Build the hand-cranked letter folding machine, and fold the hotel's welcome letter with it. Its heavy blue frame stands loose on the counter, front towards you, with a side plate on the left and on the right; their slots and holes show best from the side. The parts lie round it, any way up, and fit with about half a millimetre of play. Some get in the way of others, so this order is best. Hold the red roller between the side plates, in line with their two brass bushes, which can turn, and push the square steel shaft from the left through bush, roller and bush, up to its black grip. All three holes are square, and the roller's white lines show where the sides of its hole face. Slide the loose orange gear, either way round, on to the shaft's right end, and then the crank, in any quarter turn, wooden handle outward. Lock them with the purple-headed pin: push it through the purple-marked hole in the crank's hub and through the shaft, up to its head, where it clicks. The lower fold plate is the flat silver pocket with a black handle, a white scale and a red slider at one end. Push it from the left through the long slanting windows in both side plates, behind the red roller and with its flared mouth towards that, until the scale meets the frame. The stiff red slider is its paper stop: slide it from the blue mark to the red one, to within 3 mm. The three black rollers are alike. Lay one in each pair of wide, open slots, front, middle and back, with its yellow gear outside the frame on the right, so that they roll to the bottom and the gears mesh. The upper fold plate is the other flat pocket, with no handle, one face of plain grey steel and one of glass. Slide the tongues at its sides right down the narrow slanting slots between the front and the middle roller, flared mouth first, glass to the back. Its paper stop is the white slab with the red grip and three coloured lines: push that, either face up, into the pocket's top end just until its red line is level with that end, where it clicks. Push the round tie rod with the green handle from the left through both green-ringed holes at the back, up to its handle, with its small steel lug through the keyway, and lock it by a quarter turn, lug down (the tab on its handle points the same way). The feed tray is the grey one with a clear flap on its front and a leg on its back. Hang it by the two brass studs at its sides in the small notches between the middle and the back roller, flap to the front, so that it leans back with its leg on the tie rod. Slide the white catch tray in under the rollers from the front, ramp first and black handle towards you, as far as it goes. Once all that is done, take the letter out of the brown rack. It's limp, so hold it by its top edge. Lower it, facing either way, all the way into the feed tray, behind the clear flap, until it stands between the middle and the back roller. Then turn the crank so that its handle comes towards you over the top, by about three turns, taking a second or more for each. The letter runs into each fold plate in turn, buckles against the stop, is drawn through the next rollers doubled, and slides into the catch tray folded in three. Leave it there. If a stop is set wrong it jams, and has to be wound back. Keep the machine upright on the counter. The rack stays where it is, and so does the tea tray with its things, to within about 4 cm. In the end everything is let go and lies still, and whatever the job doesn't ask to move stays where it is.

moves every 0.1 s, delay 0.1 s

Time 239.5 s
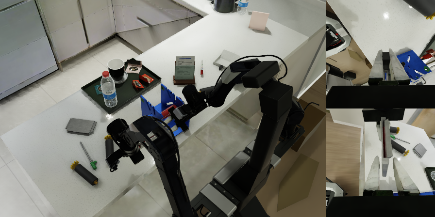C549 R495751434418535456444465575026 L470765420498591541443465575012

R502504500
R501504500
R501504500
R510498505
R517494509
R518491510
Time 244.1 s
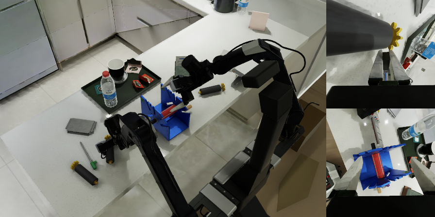C549 R503736468425567500462457582098 L447782455471571564454431556012

L497505504
L498503502
L499502501
hold
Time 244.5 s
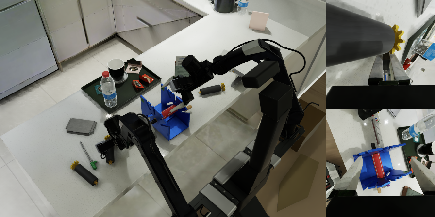C549 R503736468426567500462457582098 L446784456471571564455431556012

hold
L498485500499497502490
L497469499498495503490
L496477500497493506490
L495493502497492508490
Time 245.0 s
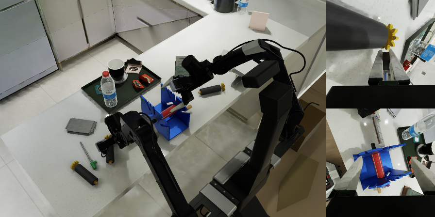C549 R503736468426567500462457582098 L444776456463571560454430555012

L499509499496494505490
L502516497496496502490
L499512497497496502490
L498508498498496503490
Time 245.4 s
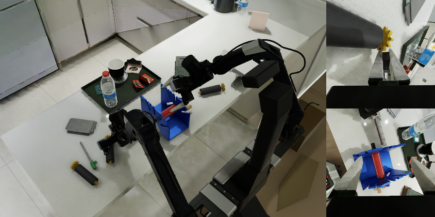C549 R503736468426567500462457582098 L444780455456572554454430555012

L498507498498496503490
L499509498497496503490
L499510497497496503490
L499507498498498501490
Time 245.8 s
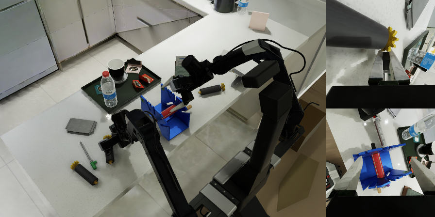C549 R503736468426567500462457582098 L443782455451571550455430555012

L500504499
L500504498
L500504498
L500504498
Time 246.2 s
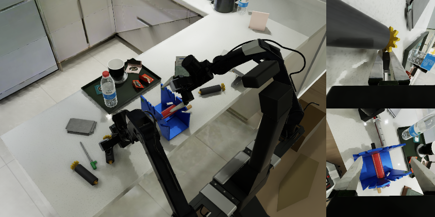C549 R503736468426567500462457582098 L443782455449571550455429554012

L500503498
L500503498
L500502498
L500502498
L500502498
L500502498
L500502498
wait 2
L501501501
L503501503
L504501505
L505501506
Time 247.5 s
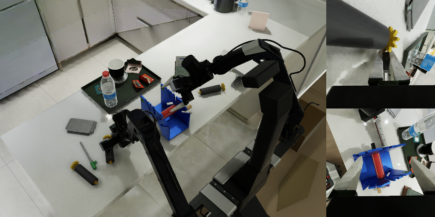C549 R503736468426567500462457582098 L443782455448570549454429554012

L506501507499500500490
L507501507
L508502507
L507502507
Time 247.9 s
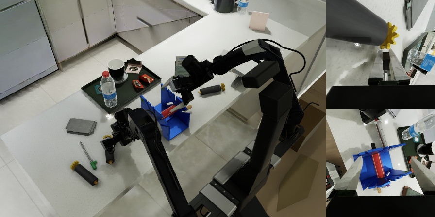C549 R503736468426567500462457582098 L444782457447570548454429554012

L506502505
L505501503
L506501503
L506501503
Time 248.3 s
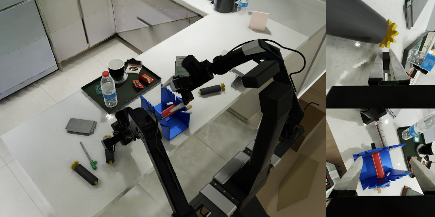C549 R503736468426567500462457582098 L444783458447570547454429554012

L505501503
L505501504
L505501503
L505501502
L504501502
L504500503
L504500503
L504501502
L504501502
L503501502
L503500502
L503500502
L503501502
L503501502
L503501502
L503501502
L505501502
L506502502
L506501502
L506501503
L506501503
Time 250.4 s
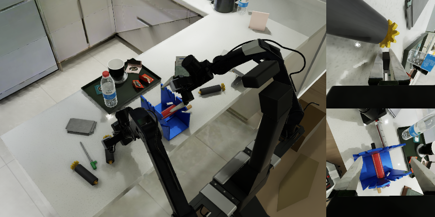C549 R503736468426567500462457582098 L444783458446570547454429553012

L505501503
L505501503
L506501503
L505501503
L505501503
L505501503
L506500503
L505500503
L505501503
L505501503
L507501504
L509501506
L511501507
L512501508
L514501509500503499490
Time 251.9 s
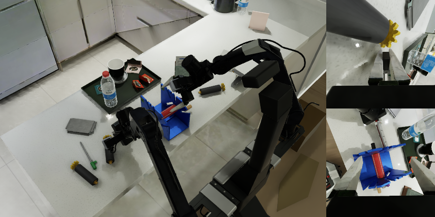C549 R503736468426567500462457582098 L444783457445570546453429553012

L516501510500504499490
L517501511501504499490
L519501512501505499490
L520500514501505499490
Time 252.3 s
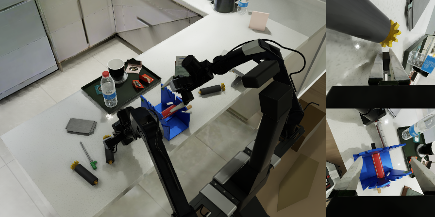C549 R503736468426567500462457582098 L444783457444570544453429552012

L520499515501506498490
L521500516501506498490
L521500516502506498490
L520499515502506499490
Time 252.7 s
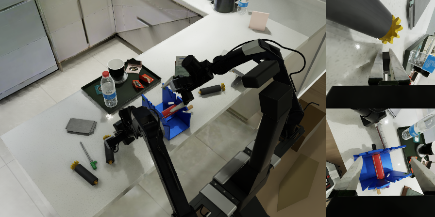C549 R503736468426567500462457582098 L446784458444570543452430552012

L518499513501506499490
L516498512501506499490
L516498512501506499490
L516498511501506499490
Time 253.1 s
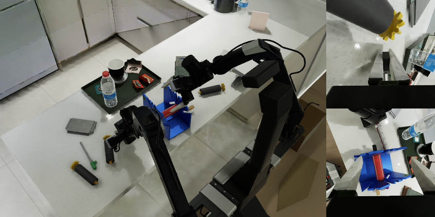C549 R503736468426567500462457582098 L447784459444570543452430552012

L515498511501506499490
L515498511502506499490
L516499512502506499490
L515498512501506499490
L516499511501506498490
L515498511501506499490
L515498511501506499490
L516499511502506499490
L511499512502507499490
L508499512501508498490
L506499511501509498490
L504499510502508498490
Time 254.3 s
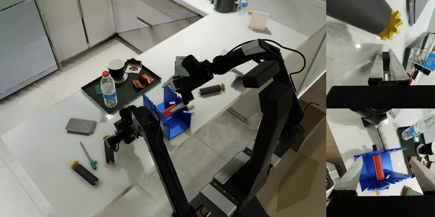C549 R503736468426567500462457582098 L446784460445570545454430554012

L502498508502507498490
L500498507501506499490
L499497505501504500490
L500497504501503500490
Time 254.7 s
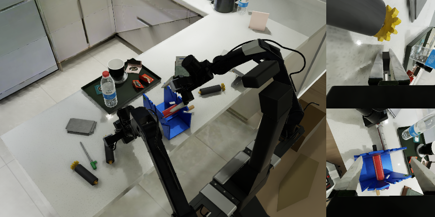C549 R503736468426567500462457582098 L446784461449571549456430556012

L500497503
L500497503
L499497502
L494497499
